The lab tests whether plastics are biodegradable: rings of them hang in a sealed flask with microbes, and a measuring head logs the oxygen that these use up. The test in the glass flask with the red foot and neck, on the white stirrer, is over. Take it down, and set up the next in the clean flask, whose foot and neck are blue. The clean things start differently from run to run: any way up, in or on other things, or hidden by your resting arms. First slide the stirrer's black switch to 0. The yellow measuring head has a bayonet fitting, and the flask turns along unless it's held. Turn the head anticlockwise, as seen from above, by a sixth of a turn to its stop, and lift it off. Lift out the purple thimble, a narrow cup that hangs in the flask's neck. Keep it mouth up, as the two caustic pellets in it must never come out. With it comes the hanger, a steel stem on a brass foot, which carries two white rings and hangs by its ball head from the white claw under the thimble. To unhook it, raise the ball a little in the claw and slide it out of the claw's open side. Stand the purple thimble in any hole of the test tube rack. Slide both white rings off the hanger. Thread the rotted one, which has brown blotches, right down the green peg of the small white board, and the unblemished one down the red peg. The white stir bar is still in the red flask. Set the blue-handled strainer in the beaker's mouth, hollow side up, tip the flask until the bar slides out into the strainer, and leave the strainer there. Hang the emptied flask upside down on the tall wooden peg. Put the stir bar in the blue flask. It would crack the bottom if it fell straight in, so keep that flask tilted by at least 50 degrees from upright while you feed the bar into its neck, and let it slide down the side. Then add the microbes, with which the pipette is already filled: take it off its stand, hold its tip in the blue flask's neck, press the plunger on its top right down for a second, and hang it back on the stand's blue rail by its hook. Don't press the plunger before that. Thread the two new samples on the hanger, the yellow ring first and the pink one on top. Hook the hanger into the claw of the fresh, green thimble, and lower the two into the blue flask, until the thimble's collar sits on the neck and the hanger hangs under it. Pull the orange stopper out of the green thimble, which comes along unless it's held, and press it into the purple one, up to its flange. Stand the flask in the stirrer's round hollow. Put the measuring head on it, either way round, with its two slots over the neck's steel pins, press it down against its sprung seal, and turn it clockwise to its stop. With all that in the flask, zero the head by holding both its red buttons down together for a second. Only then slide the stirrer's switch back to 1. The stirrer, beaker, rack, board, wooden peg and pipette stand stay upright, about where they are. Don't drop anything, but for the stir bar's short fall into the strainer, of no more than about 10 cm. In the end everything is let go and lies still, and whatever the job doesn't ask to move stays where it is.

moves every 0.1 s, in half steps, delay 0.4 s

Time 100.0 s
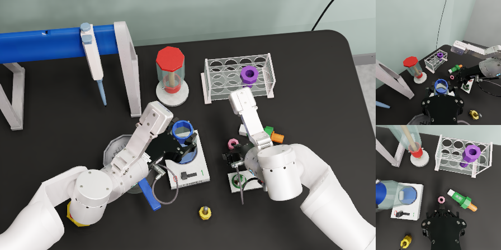C566 R529741340482585550594500533000e599685252 L500717342559546566575500434043e399662253

hold
hold
hold
hold
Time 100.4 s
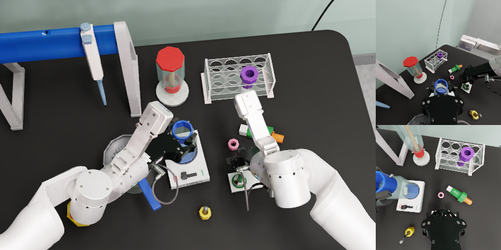C566 R530738337482584550594500533000e602683251 L500717342559546566575500434043e399662253

hold
R500500500500500500538 L500500500500500500516
R500500500500500500538 L500500500500500500516
R500500500500500500530 L500500500500500500513
R500500500500500500511
